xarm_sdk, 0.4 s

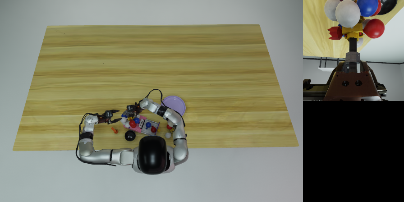R 265 160 233, -20 76 -62, -97 -25 -1, 25. L 244 209 276, 34 -83 -45, 94 35 6, 42. Camera -25 -7 1230, 36 2 -93, 1 -100 -2
right.set_servo_cartesian([264.8, 160.4, 233.0, -179.4, 51.4, -74.8])
right.set_gripper_position(269)
left.set_servo_cartesian([244.3, 209.1, 275.9, 172.8, 62.9, 104.0])
left.set_gripper_position(451)

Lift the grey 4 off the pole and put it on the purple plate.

right.set_servo_cartesian([262.8, 161.7, 231.1, -180.9, 51.0, -98.4])
right.set_gripper_position(1)
left.set_servo_cartesian([244.4, 208.9, 276.0, 172.8, 62.9, 104.0])
left.set_gripper_position(461)
